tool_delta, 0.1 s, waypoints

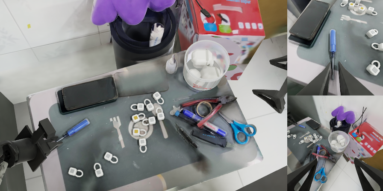R 294 786 346, -70 55 45, 55 0 84, 89. L -240 963 231, 56 73 38, 56 0 -83, 19. Camera 984, 0 93 36, 100 0 0

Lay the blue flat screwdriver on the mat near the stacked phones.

R501502500499499499499 L530503482501500500542
